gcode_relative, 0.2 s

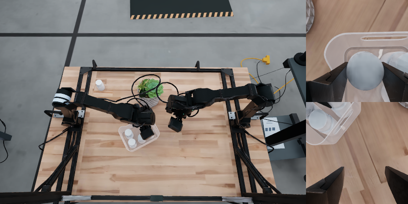R -9 -85 138, -2 36 -93, 92 -36 -16, 47. L -18 59 80, 18 -33 -93, -88 -47 -1, 37. Camera -339 25 1046, 42 -1 -91, 1 -100 1

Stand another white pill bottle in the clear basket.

T1 G91 G1 X0.0 Y0.0 Z0.0 A0.0 B0.0 C0.0 S46.2
T2 G91 G1 X0.0 Y0.0 Z-4.5 A0.0 B0.0 C0.0 S25.9
